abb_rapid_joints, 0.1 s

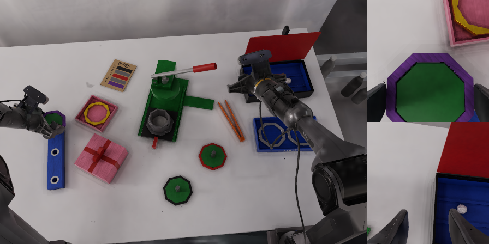R joints 15 102 -62 -25 11 21, 467 -228 136, 73 3 -68, 13 -99 9, 37. L joints 21 114 -73 -34 48 83, 404 383 55, 32 -27 -91, -63 -78 1, 81. Camera -3 0 860, 42 -3 -91, -7 -100 0
T_ROB_R: MoveAbsJ [14.7,101.8,-62.3,-24.6,10.7,20.7], vmax, fine, tool0;
T_ROB_R: g_MoveTo 37.2;
T_ROB_L: MoveAbsJ [21.1,113.6,-73.1,-33.5,47.8,82.9], vmax, fine, tool0;
T_ROB_L: g_MoveTo 81.0;

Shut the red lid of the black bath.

T_ROB_R: MoveAbsJ [11.0,102.4,-71.4,-15.0,19.3,10.8], vmax, fine, tool0;
T_ROB_R: g_MoveTo 36.4;
T_ROB_L: g_MoveTo 70.0;
